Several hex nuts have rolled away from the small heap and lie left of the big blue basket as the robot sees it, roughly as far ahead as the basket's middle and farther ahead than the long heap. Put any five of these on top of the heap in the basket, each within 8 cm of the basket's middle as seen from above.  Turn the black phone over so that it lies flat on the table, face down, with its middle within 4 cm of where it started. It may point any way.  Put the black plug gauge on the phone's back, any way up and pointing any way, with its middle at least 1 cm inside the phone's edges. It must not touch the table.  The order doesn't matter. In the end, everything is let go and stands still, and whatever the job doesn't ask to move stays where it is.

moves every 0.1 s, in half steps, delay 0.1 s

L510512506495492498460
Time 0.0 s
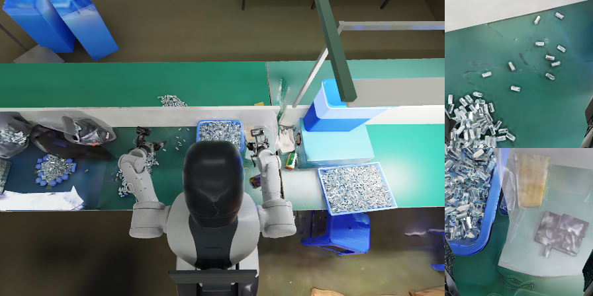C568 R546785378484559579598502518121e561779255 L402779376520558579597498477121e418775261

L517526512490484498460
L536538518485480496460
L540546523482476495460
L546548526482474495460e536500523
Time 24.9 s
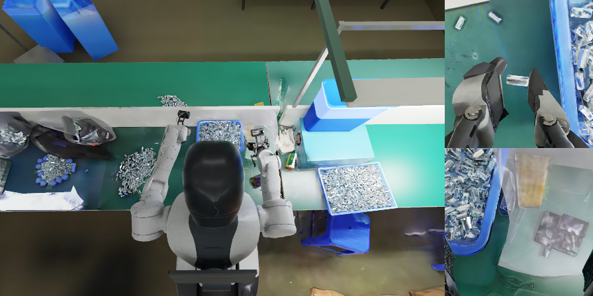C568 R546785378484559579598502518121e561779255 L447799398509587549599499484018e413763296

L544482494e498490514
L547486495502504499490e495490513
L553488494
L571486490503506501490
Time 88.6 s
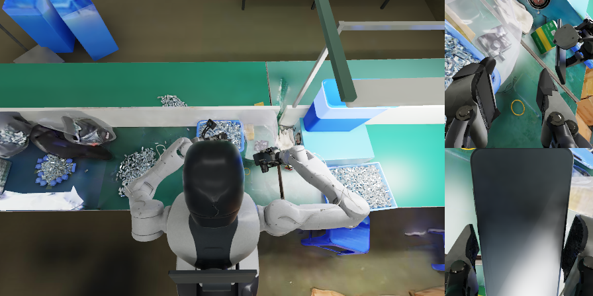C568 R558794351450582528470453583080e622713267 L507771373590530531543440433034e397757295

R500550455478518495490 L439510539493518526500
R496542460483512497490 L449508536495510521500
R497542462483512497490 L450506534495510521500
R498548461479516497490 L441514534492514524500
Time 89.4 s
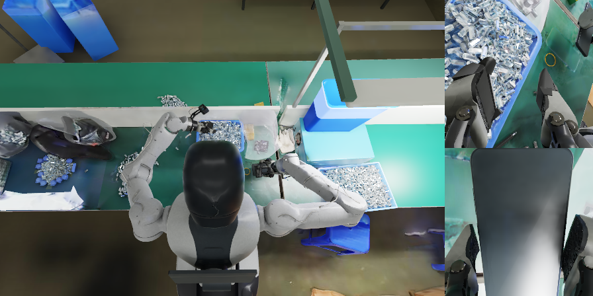C568 R557811337459590515489479597080e621714270 L486772386581557509544449427034e397741312

R499548462479514497490 L452506537494510519500
R500550464478518495490 L457508530495508516500
R499542467482512495490 L468508520495506512500
R500536478487506497490 L483510506495502507500
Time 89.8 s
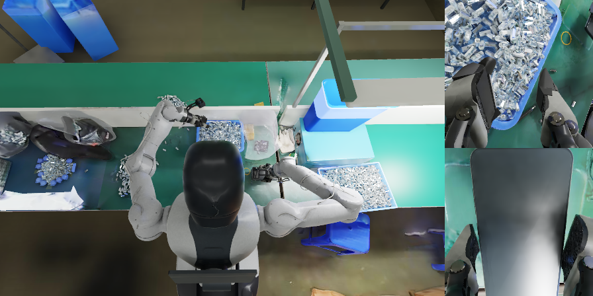C568 R557820330462592507501493600080e621716273 L477771394575566501544452424034e403734319

R501534484490506498490 L493510499e491480504
R502532486492504497490 L496512496e486480503
R501526488495502498490 L487516497
R502520490496502500490 L490514498
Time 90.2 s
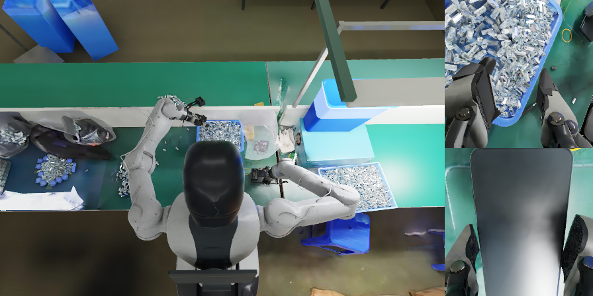C568 R557826328463593504505498600080e620718276 L476771394574567500544452424034e403730321

R501518493 L492512497
R502518495 L492512497
R500518496 L492512497e489488501
R502518495 L492512497e489484501
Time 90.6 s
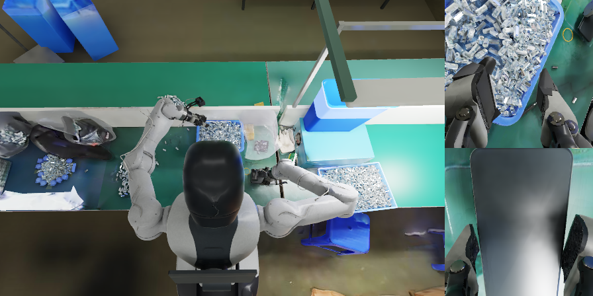C568 R557829327463593503506499600080e619719278 L477771394574567500544452424034e403729321

R500516496e497512499 L487514497
R502510495e498510496 L489512496
R500504496 L492510497
R503502496 L492510497
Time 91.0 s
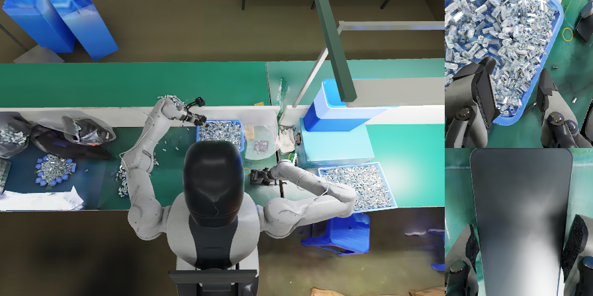C568 R557831327462593503506499600080e619720278 L476771394574567500544452424034e401727321

L492512497
L492512497
L492512497
L492512497
L492512497
L495508498
L496506497
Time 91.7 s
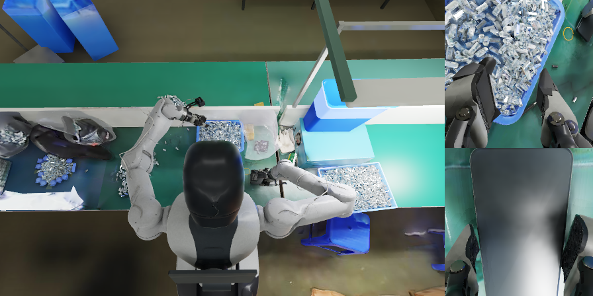C568 R557831327463593502505500600080e619720278 L476772394574568500544452425034e401727321

L497504499
hold
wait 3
R500500500500500500514
R500500500500500500512
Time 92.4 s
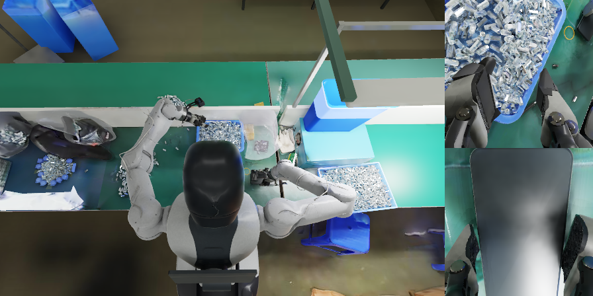C568 R557831327463593502505500600080e619720278 L475773394573568500545451425034e401727321

R500500500500500500510
hold
hold
hold
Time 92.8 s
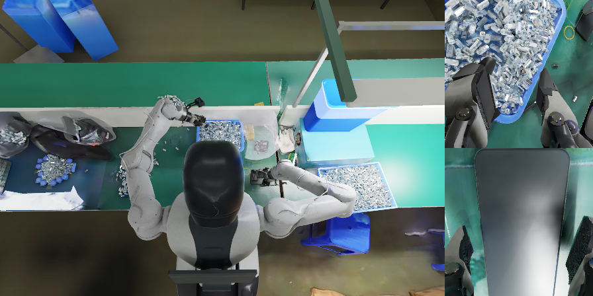C568 R557831327463593502505500600090e619720278 L475773394573568500545451425034e401727321

hold
R499480498499502498500
R499460498
R465446511502508495500
R438446519501514488500
R417460517500510491500
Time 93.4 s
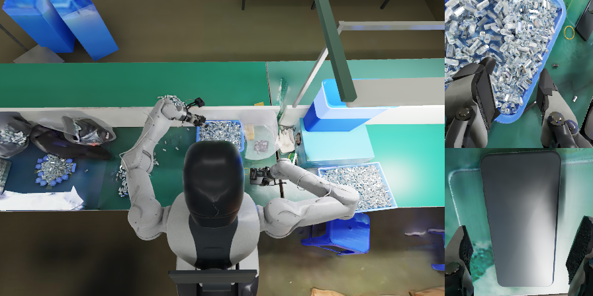C568 R555824327468595503512501599090e619719278 L475773394573568500545451425034e401727321

R418476518499508494500
R419486513499506494500
R443490510
R442490509499502498500
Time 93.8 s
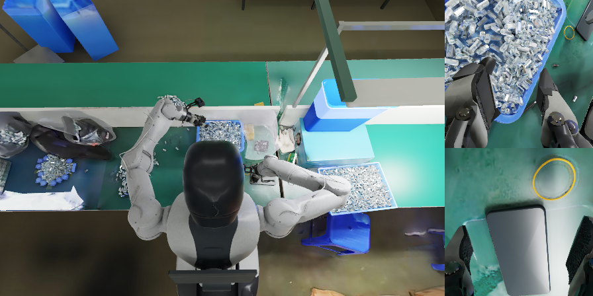C568 R541820330474597504519501598090e615722288 L475773394573568500545451425034e401727321

R436492514499508494500
R421488517500506496500e457538557
R445492510e470530535
R444496508499504498500
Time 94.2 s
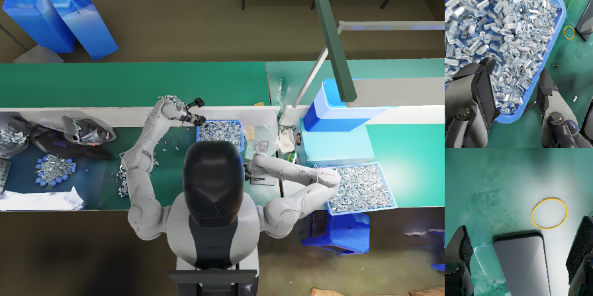C568 R529818333478597505524500597090e609727298 L475773394573568500545451425034e401727321

R438500510499508494500
R419496513500506496500
R445496507
R444496508501502502500
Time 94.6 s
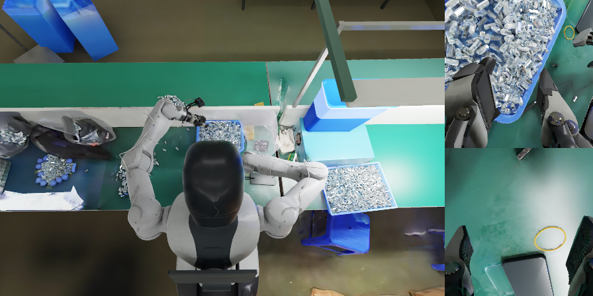C568 R518818335482598506529500596090e600732306 L475773394573568500545451425034e401727321

R435500512502508504500
R421500512504508507500
R447500506503504505500e467526514
R448500508502506508500e472528507
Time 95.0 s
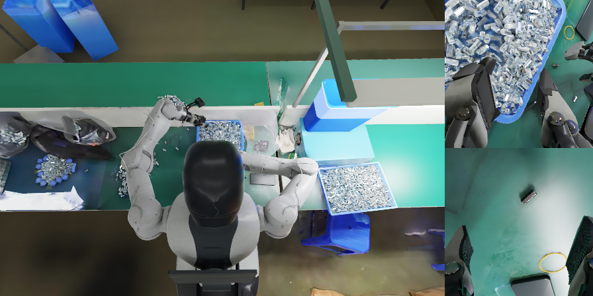C568 R506818338480598508534499594090e592735312 L475773394573568500545451425034e401727321

R435502512504510512500
R421502512507510514500
R447500506505506511500
R449502505503506510500
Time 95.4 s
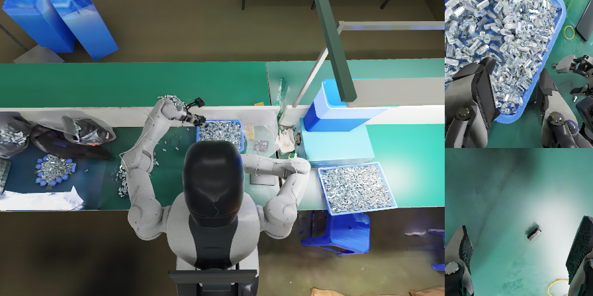C568 R494818340474596513540498592090e586741314 L475773394573568500545451425034e401727321

R437502513505510511500
R423502511507508514500
R446502504503504510500e470528499
R449504505502506508500e467528496
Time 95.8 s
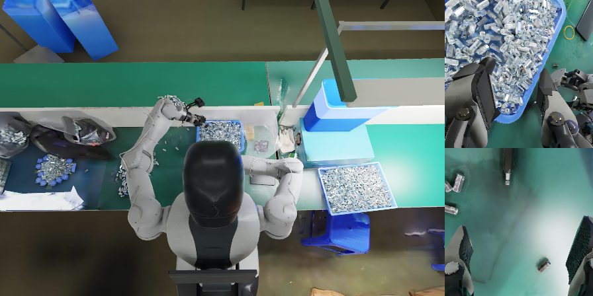C568 R482819343467593518545498589090e579745315 L475773394573568500545451425034e401727321

R440504510504508512500
R438502506504506512500
R452502506504506507500
R467500505503504505500
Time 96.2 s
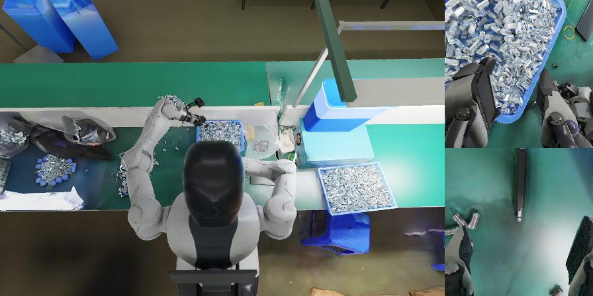C568 R472819345463590522549499587090e573749315 L475773394573568500545451425034e401727321

R472500503503502505500
R476500505502504504500
R475500503500504504500
R478500504
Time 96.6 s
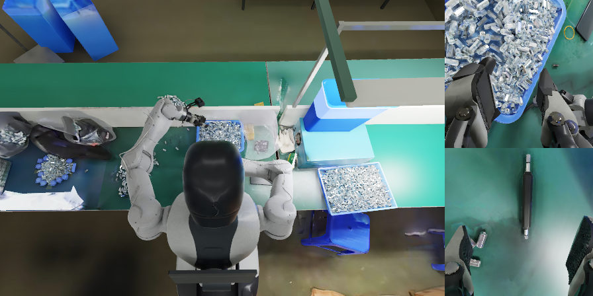C568 R467820346461589525552499586090e569751315 L475773394573568500545451425034e401727321

R483500502502502504500
R483498502
R483500502502502504500
R482500504
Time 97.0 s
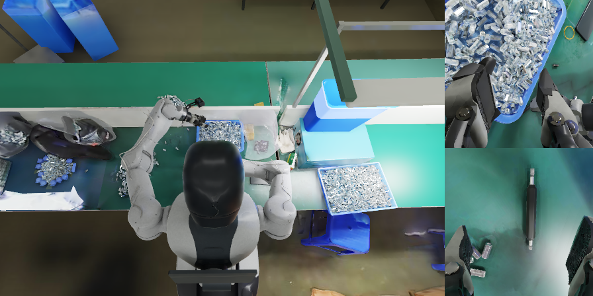C568 R464820346459588526553499585090e567752315 L475773394573568500545451425034e401727321

R489500501
R494498501
hold
hold
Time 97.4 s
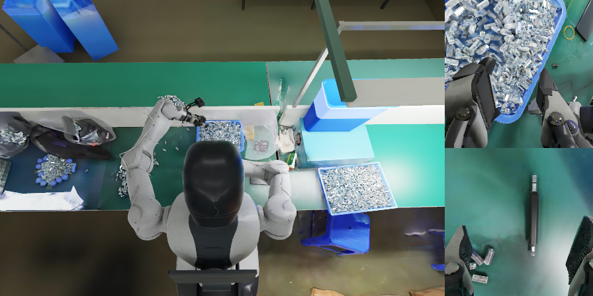C568 R462820346459587526553499585090e565752315 L475773394573568500545451425034e401727321

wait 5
R506516508497500495460
R510528515493500490460
R510528515492500488460
R506522513495500489466
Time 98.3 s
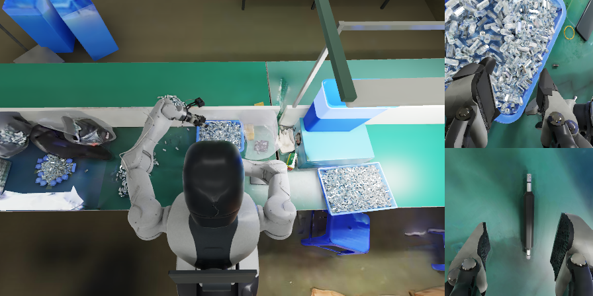C568 R463824348462590524553500585053e563753315 L475773394573568500545451425034e401727321

R504516509496500493478
R504514503498500496491
R502516499
R500516496
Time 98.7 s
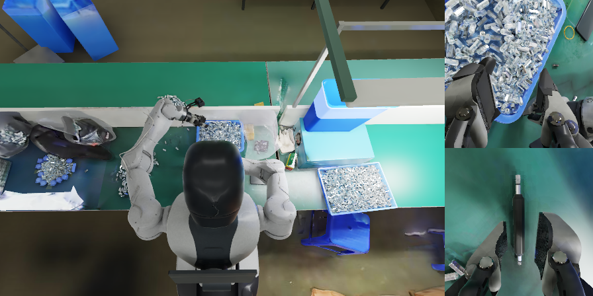C568 R464827350466591522554499584026e561752316 L475773394573568500545451425034e401727321

R500516496
R501514497
R501514497
R500510496
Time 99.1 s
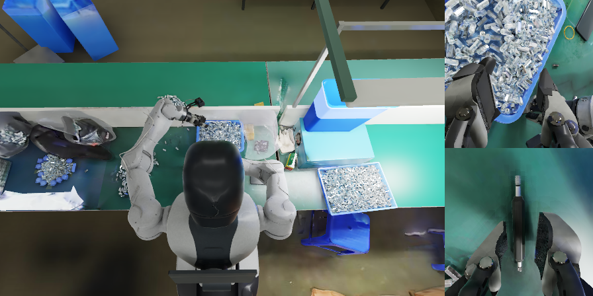C568 R464829350466591522554499584026e560753316 L475773394573568500545451425034e401727321

R502506495
R501502497
hold
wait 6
R500500500500500500475
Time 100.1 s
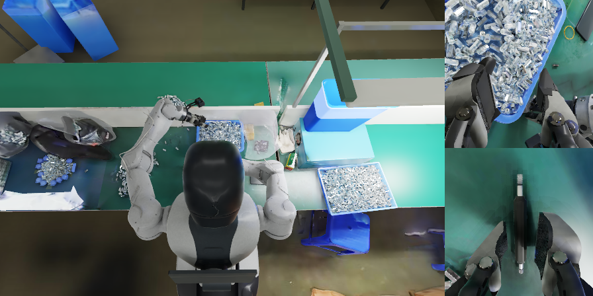C568 R464830350466592522554499584026e560753315 L475773394573568500545451425034e401727321

R500500500500500500475
R500500500500500500488
R500500500500500500490
R500500500500500500490
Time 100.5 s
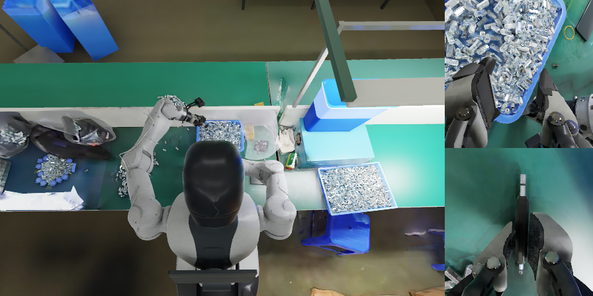C568 R464830350466592522554500584011e560753315 L475773394573568500545451425034e401727321

R500500500500500500490
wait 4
R500480500498500501490
R500458500497502504490
R520450490495506509490
R544458476494508514490
R549474473493508512490
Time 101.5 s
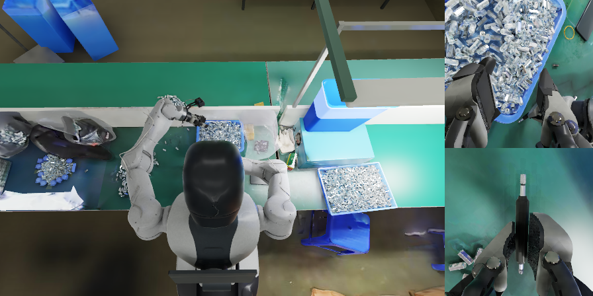C568 R466823348463591520555504583011e565752315 L475773394573568500545451425034e401727321

R555486471492508511490
R558490464493508512490
R566494463492508511490
R546498475495506507490
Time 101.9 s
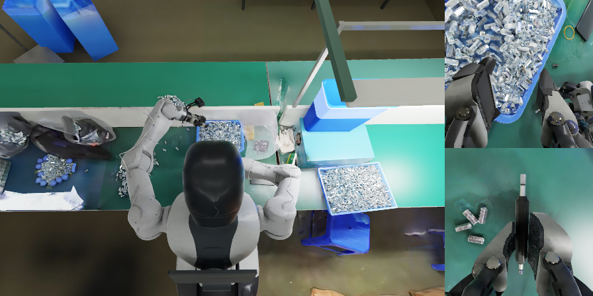C568 R477820341456588517558514580011e580752308 L475773394573568500545451425034e401727321

R544496476495506507490e549504455
R552492465492508511490e561500443
R564496462493510512490
R546498475495506507490
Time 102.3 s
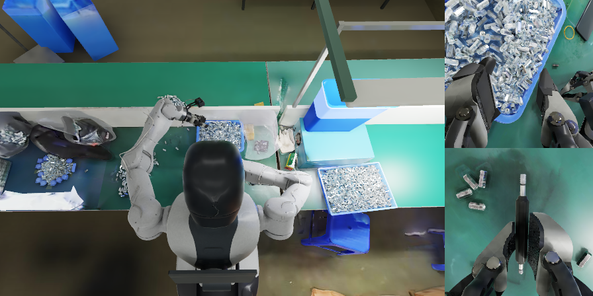C568 R487819334450585515561521577011e592751299 L475773394573568500545451425034e401727321

R547498472494506505490
R553492467495506512490
R565496461492508511490
R548500476494506505490
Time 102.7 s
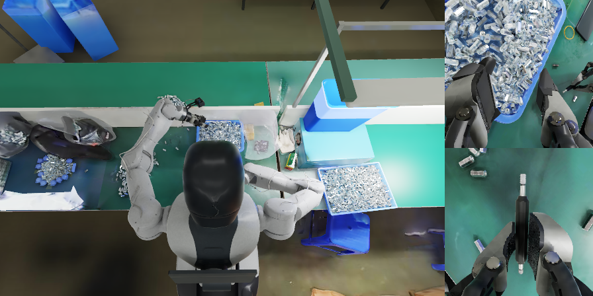C568 R496818328445582513562529573011e603747290 L475773394573568500545451425034e401727321

R546498475496506506490
R554494469495508512490
R567498460491508509490
R550500475496506504490
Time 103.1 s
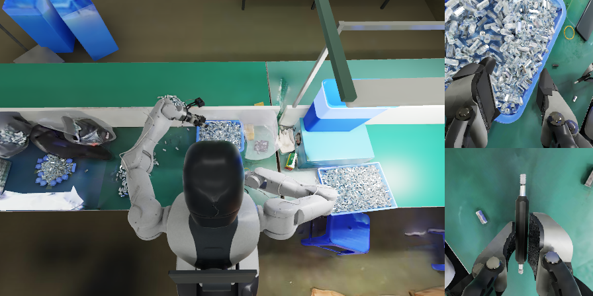C568 R506817321439579512562537569011e611740281 L475773394573568500545451425034e401727321

R548500474495506507490
R553496467492506511490
R568500462491508509490
R548502474494506505490
